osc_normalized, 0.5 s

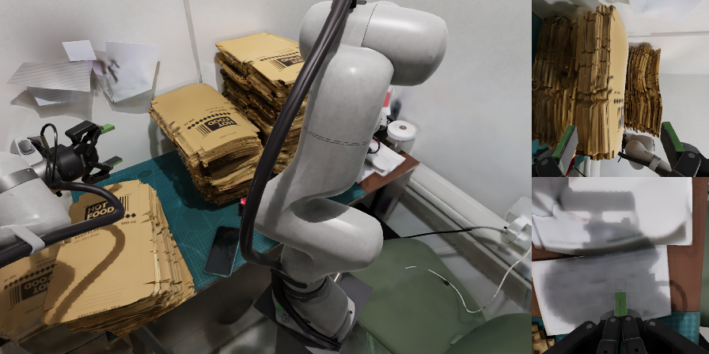R 103 -849 62, -7 -20 -98, -94 34 0, 0. L 539 -224 318, 15 -97 -20, 4 -20 98, 91. Camera -122 4 795, 42 -55 -72, -79 -61 0

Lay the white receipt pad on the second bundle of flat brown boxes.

[0.000, -0.020, -0.078, 0.000, 0.000, 0.000, 1.00, 0.000, 0.000, 0.000, 0.000, 0.000, 0.000, -0.99]
